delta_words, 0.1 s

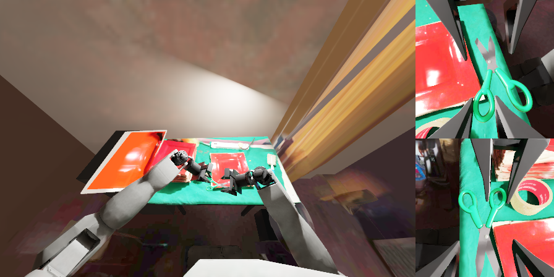R 78 617 251, -76 65 9, 12 0 99, 64. L 5 617 279, 68 71 -19, -27 0 -96, 26. Base. Camera 742, 0 72 69, 100 1 0

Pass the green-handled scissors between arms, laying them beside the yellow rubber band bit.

R left 1 down 5 away 1 open 1 L right 0 close 26 B500500500
